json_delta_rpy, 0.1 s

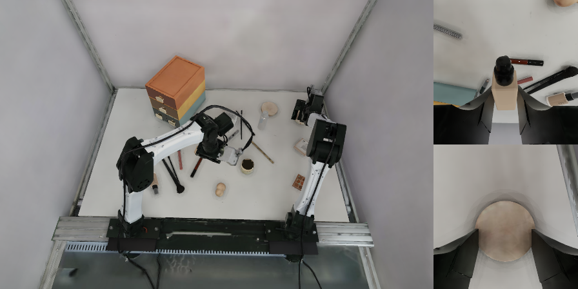R 569 -448 19, 74 -18 -65, -23 -97 0, 73. L 284 36 124, 10 -11 -99, -92 38 -13, 32. Camera -196 -7 989, 52 0 -86, 2 -100 1

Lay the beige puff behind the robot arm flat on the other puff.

{"right": {"position": {"x": -0.8, "y": 3.9, "z": 5.2}, "rotation": {"roll": 0.3, "pitch": 1.0, "yaw": 1.4}, "grip": 0.79}, "left": {"position": {"x": 11.0, "y": 5.5, "z": 11.5}, "rotation": {"roll": -2.3, "pitch": -1.2, "yaw": 3.3}, "grip": 0.00}}
